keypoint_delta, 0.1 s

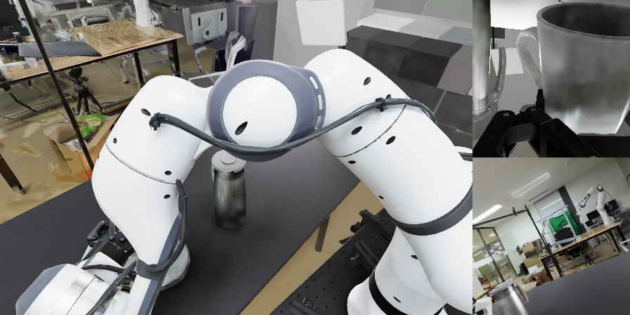R -238 544 439, 21 14 97, -98 4 21, 76. Camera 687, 0 63 77, 100 0 0

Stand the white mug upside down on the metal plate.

R485521499455491513533484494
